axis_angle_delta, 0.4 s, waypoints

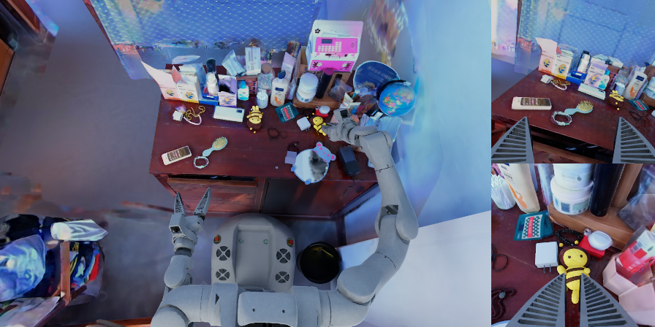R 717 -289 93, 54 21 -81, 38 -93 1, 19. L 361 264 179, 94 0 -35, 11 -96 27, 119. Camera 77 51 1323, 34 1 -94, 4 -100 0

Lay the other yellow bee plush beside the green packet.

right position: 0.0 -0.1 0.0; rotation: -0.77 -0.28 0.57 0.1; gripper: 0.3
left gripper: 11.9
